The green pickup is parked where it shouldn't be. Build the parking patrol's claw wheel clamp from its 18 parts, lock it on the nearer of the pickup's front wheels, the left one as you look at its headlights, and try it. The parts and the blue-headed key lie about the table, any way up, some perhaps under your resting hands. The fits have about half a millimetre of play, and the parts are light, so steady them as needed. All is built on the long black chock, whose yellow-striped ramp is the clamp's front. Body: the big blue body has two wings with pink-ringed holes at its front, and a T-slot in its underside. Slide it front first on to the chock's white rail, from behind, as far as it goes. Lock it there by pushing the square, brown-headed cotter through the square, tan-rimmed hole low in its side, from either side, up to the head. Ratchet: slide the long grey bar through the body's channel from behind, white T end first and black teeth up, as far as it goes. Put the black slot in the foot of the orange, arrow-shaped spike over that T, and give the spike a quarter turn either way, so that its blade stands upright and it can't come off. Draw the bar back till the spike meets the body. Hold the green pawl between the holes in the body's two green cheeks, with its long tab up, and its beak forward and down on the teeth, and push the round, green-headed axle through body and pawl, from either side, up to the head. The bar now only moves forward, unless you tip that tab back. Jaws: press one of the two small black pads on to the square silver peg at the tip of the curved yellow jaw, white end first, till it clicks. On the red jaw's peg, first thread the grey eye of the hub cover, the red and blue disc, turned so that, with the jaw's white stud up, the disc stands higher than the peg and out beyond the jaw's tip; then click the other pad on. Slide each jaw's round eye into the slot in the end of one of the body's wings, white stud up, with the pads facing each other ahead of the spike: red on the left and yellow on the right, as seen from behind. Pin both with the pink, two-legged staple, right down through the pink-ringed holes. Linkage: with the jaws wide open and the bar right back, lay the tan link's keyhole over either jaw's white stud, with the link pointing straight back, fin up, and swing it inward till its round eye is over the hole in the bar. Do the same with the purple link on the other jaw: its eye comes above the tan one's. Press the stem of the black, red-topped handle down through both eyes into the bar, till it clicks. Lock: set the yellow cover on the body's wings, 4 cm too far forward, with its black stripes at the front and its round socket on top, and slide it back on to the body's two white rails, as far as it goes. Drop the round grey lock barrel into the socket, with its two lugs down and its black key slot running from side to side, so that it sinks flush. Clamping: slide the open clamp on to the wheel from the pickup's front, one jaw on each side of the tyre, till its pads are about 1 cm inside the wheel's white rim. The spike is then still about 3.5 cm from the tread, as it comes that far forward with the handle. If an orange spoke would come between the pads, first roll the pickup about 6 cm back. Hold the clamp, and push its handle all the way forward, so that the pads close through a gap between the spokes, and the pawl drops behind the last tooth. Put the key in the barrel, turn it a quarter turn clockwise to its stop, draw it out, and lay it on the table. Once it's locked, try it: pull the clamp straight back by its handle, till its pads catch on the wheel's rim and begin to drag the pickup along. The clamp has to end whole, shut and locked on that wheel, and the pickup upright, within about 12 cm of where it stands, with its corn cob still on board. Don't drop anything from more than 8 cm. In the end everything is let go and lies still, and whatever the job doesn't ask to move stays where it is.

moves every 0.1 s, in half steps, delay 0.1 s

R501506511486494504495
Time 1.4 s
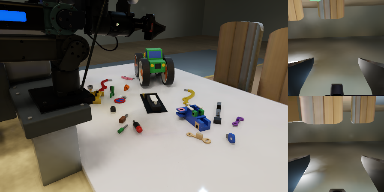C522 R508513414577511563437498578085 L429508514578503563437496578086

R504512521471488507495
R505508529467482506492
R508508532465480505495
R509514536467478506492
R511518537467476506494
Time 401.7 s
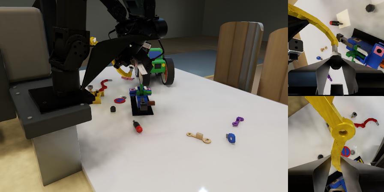C522 R475548442451570552538464585015 L489554461527569433478572566021

L503504497
hold
hold
hold
hold
hold
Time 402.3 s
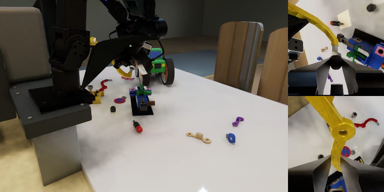C522 R475548442451570552538464585015 L489554460526568432478573565021

hold
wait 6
L498502496
L498506493
L498506493
L498504496
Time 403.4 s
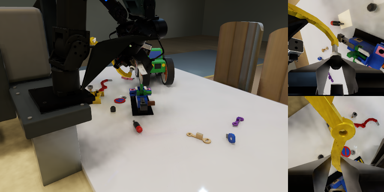C522 R475548442451570552538464585015 L489554460527568431479573565021

L497502497
L497502497
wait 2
L498504496
L496506492
L498504493
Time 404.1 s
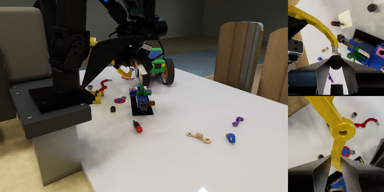C522 R475548442451571551538464585015 L489555459527568431479574564021

L498502496
hold
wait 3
L498502499
L498504496
L498506493
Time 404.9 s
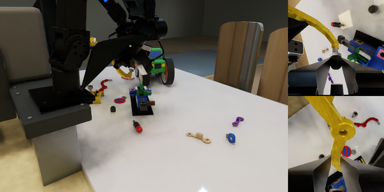C522 R475549441451571551539465585015 L489556459527567431479574564021

L498508493
L498508496
R499498504 L498506499
R499498504 L498506499
R499498504 L498506499
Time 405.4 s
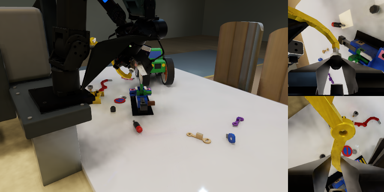C522 R475549441451571551539466585015 L489556458527567431479574564021

R499496504 L498506499
R499496504 L498506499
R499498504 L498506499
R499498504 L498504499
R499496504 L498504499
R499496504 L497504500
R499496504
R499496504
R499496504
R499496504
R499496504
R499496504 L501498506
R499496504 L503494513500500500490
R499496504 L505490517
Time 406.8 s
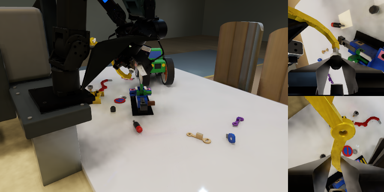C522 R475549441451571551539466586015 L489556458527568431479574564021

L506488518
L507492513
R498502496 L505496509
R499502494 L504496508
R499502494 L505496509
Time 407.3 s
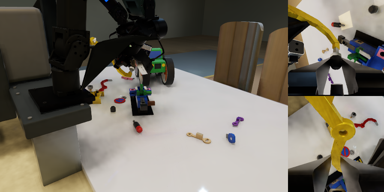C522 R475548442452570552538463585015 L489555459526567431478574564021

R499502494 L505496509
R500502497 L507496508
R500502497 L507498508
R501502496 L507498508
R501502496 L507496508
R501502496 L507496508
R501502496 L507498508
R500502497 L505498509
R500502497 L505498509
